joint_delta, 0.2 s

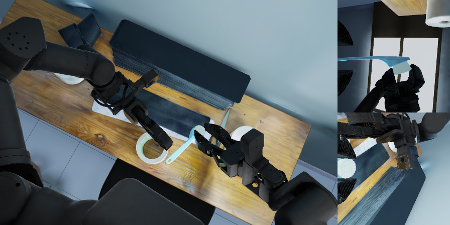R joints -5 -60 26 -140 -65 42 5, 310 -27 242, 28 80 -54, 84 -47 -27, 31. L joints 98 133 48 -92 121 35 -61, 237 49 217, -33 -95 0, 8 -2 100, 38. Camera 161 6 1133, 17 9 -98, 44 -90 0

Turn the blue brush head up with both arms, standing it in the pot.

R500500500500500500500470 L501504501495512501513492
